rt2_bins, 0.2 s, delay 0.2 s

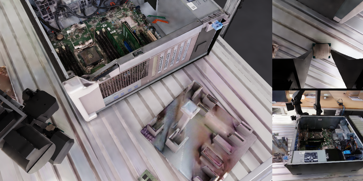R 202 -120 25, 11 17 -98, 81 -58 -1, 50. Camera 411 -284 554, 3 45 -89, 100 -7 0

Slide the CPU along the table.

0 122 131 128 128 128 77 121
